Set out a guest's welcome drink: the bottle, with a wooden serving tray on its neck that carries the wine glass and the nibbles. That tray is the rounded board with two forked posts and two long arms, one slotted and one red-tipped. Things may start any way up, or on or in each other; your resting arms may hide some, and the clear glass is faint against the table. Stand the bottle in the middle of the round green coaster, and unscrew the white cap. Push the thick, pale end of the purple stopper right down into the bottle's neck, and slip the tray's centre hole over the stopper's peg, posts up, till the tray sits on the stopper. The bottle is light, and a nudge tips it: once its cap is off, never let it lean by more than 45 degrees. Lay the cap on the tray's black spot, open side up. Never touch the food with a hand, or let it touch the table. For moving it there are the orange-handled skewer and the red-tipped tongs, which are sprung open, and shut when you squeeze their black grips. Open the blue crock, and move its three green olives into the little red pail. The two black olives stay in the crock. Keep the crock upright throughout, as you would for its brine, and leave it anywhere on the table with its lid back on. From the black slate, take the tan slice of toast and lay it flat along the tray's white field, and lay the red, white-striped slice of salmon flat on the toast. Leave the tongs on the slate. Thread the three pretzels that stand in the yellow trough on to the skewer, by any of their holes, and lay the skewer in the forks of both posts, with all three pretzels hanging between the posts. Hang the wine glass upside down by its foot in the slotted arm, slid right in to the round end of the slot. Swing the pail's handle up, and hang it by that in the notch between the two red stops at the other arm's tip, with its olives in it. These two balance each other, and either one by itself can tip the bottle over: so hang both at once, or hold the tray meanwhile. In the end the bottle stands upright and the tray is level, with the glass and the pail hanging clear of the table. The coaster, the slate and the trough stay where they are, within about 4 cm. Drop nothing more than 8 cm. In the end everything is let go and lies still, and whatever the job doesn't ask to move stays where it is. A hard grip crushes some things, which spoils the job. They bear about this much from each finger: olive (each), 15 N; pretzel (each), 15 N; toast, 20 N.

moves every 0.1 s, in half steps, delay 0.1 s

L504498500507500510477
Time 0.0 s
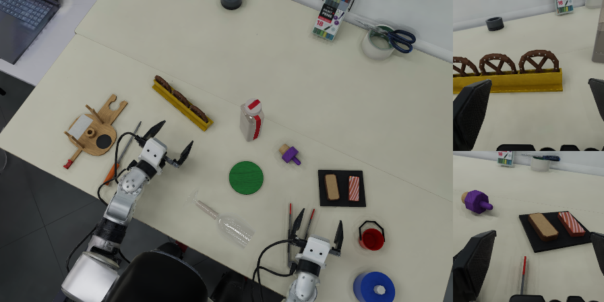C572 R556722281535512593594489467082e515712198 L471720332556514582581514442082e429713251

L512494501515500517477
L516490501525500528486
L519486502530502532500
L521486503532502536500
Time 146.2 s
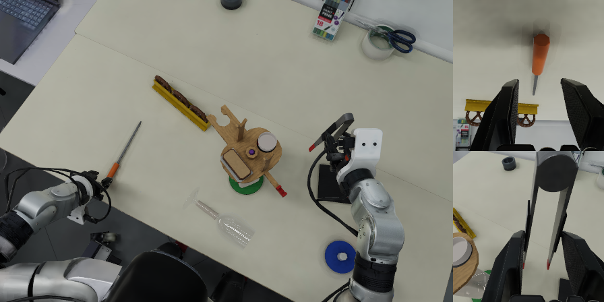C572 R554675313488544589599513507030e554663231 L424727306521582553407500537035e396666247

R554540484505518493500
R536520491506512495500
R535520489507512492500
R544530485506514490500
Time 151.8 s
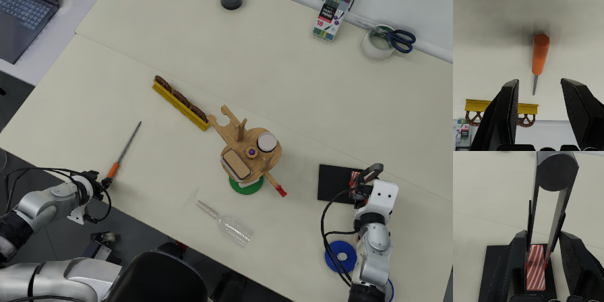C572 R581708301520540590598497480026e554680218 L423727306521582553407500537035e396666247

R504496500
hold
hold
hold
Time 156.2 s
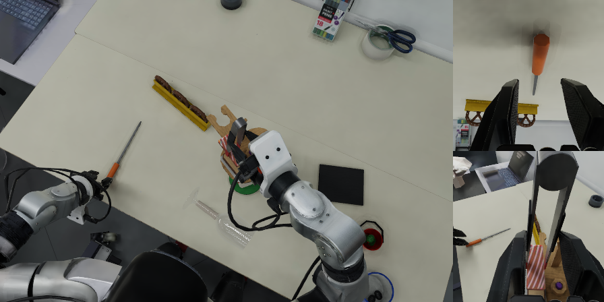C572 R505652303444533576581500559026e548662243 L423727306521582553407500537035e396666247

R504530500494498492490e509498487
R506530499494498492490e509496487
R504526500495498494490
R496518500496496497490
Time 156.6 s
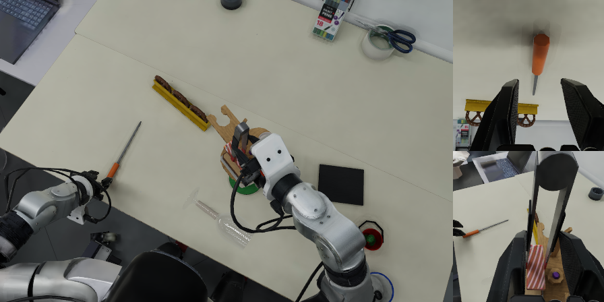C572 R506655302446537575581498559026e549661241 L423727306521582553407500537035e396666247

R500514504
R500512504
R500510504
R500510504
R501510506
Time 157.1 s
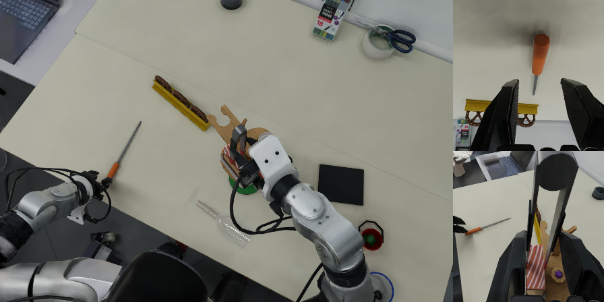C572 R506657301444538574579498561026e549662241 L423727306521582553407500537035e396666247

R500508504
R499506503
hold
hold
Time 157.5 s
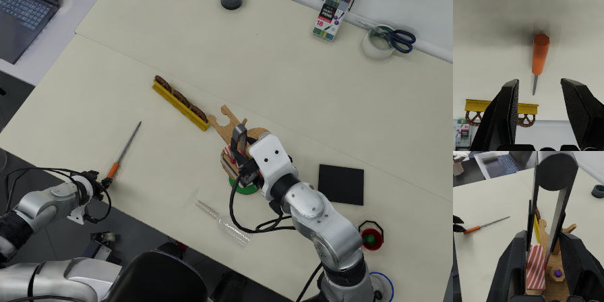C572 R506658302445539574579498561026e549662241 L423727306521582553407500537035e396666247

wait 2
R502510499
R504520498498500501490
R504518498
R502510499
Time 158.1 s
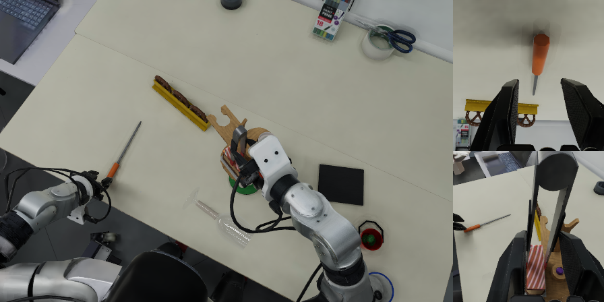C572 R506660302445540573579499561026e549663241 L423727306521582553407500537035e396666247

R503508501
R503504501
R502506499
R502508499
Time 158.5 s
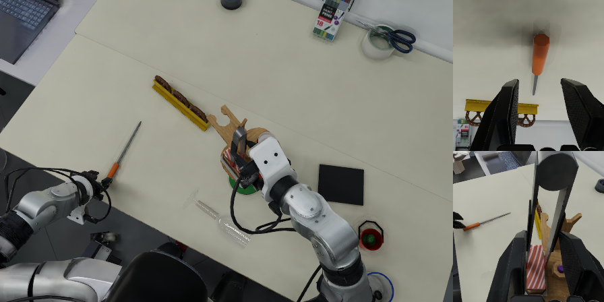C572 R506663302444540573579499561026e550665240 L423727306521582553407500537035e396666247

R502506499
R502504499
R502506499
R502504499
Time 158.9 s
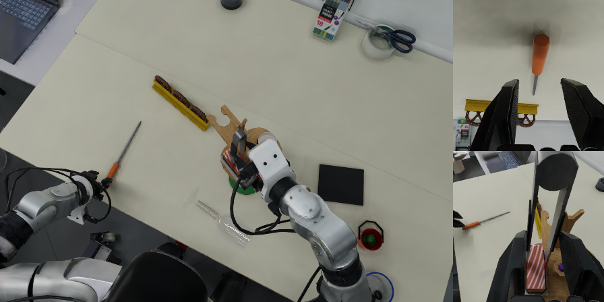C572 R506665302444540573579499561026e550667240 L423727306521582553407500537035e396666247

hold
hold
hold
R502498499500500500514
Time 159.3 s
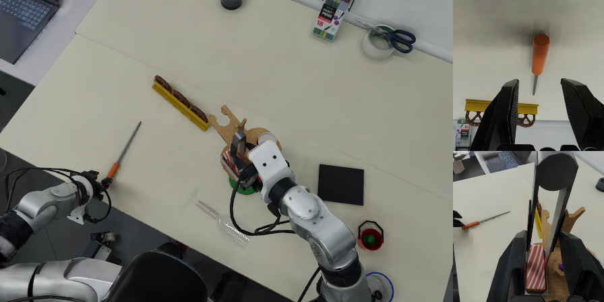C572 R506665302444539573579499561026e550667239 L423727306521582553407500537035e396666247

hold
R502500499500500500496
R503500501500502500488
R502500499500502500492
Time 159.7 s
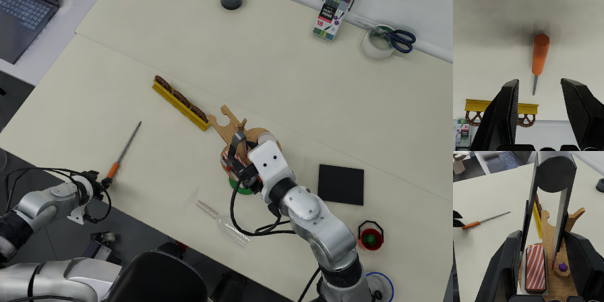C572 R506665302444539573579499561036e550667239 L423727306521582553407500537035e396666247

hold
hold
hold
hold
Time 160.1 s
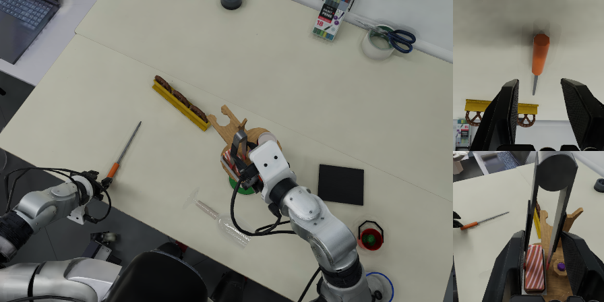C572 R506665302445539574580499560030e550667239 L423727306521582553407500537035e396666247

hold
hold
hold
R500482500
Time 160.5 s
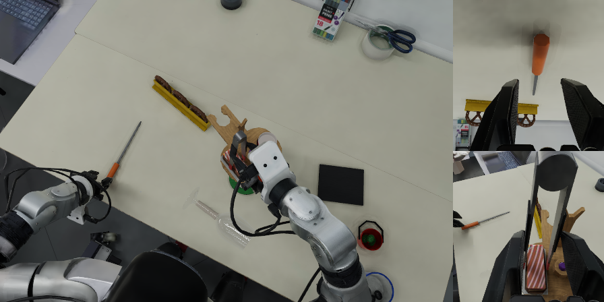C572 R506665302445539573580499561030e550667239 L423727306521582553407500537035e396666247

R500466500
R503444505
R509438509498504501500
R528462533497516499500
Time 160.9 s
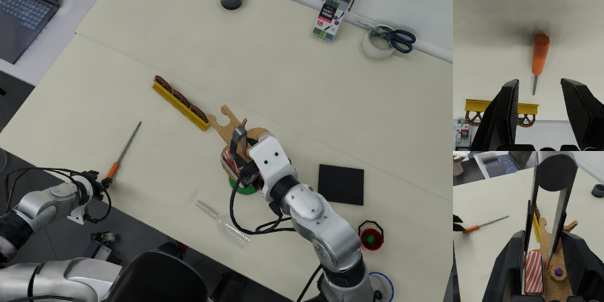C572 R506659302445538574580497561030e549663240 L423727306521582553407500537035e396666247

R544494552496528497500
R544512552498528496500
R551514552501526493500
R557512554504524489500e496488502
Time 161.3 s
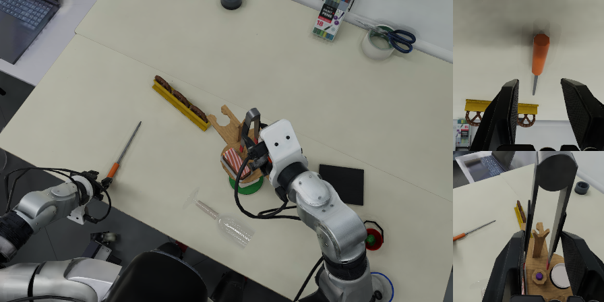C572 R512655308455540580586498550030e548658243 L423727306521582553407500537035e396666247

R565516561503528485500e494486505
R569520557503522479500
R574524552503518474500
R576526549501514470500
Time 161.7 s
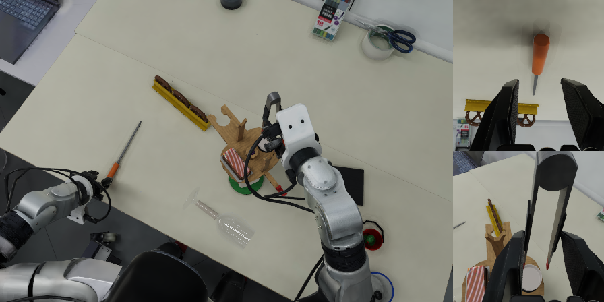C572 R521657316468541585592491539030e547657243 L423727306521582553407500537035e396666247

R579530541500506464500
R578534534499498458500
R554526522499496467500
R547524514501492466500
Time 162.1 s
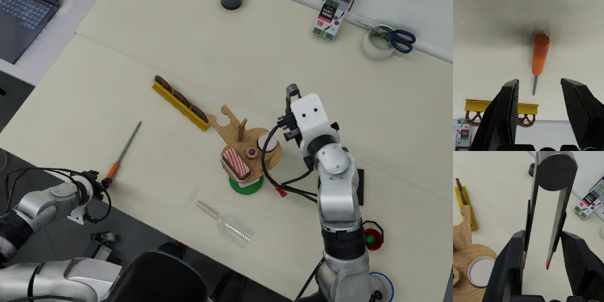C572 R534664323479548585589474537030e546655244 L423727306521582553407500537035e396666247

R542524508500484464500
R543530505499478458500
R544536502495476455500
R537538497494474458500
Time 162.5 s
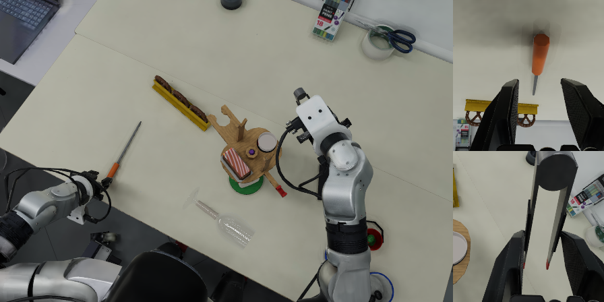C572 R541669325479552583579459546030e546655243 L423727306521582553407500537035e396666247

R533540494493472459500
R525542492493470459500
R525542492493470459500
R520544490491468460500
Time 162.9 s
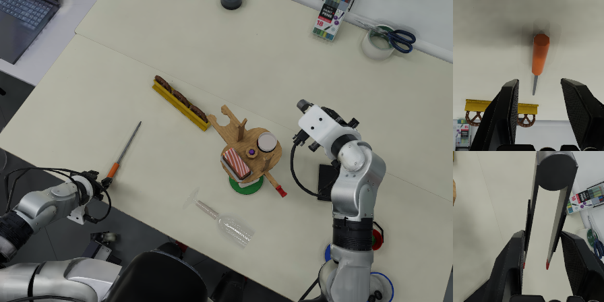C572 R546676324478560577560446559030e547657244 L423727306521582553407500537035e396666247

R519544488490468462500
R520548486490470462500
R519550484489470461500
R520550481489470461500
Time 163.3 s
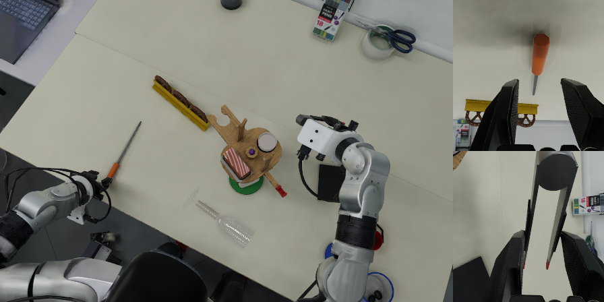C572 R550683321478568570536439570030e546659245 L423727306521582553407500537035e396666247

R520550481487470462500
R520554478486470460500
R522554477485472461500
R526556476484474459500
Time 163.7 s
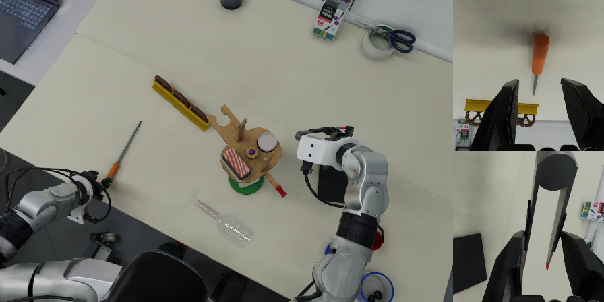C572 R552690319481575563514438577030e545661246 L423727306521582553407500537035e396666247

R526556476484474459500
R531556473483476457500
R531556473481478458500
R533556472481480458500
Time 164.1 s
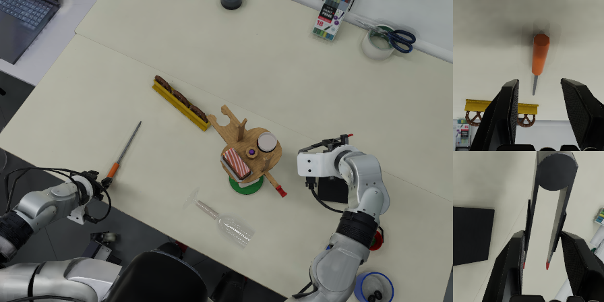C572 R557701314491584553485446583030e544663248 L423727306521582553407500537035e396666247

R535558471480482456500
R537556468479484455500
R540554468477486455500
R543550469477490455500
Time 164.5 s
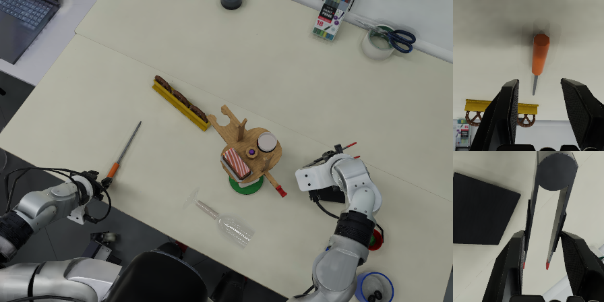C572 R561709311503589545467458585030e545663247 L423727306521582553407500537035e396666247

R545550470476492454500
R544548471476494454500
R550544470476498454500
R544540476478500457500
